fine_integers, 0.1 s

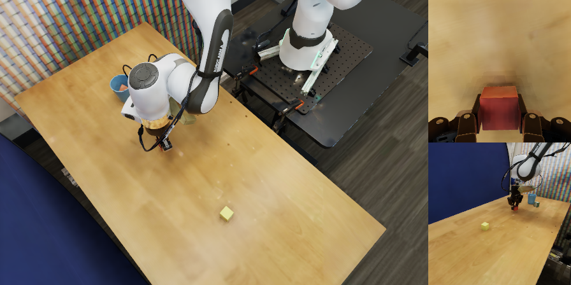R 596 -63 32, 1 -2 -100, -25 -97 2, 38. Camera 763 373 892, -30 -34 -89, -74 67 0
59553,-6260,3223,30964,-3982,246,3838

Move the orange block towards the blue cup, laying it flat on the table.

59710,-6067,2793,31166,-3724,-13,1
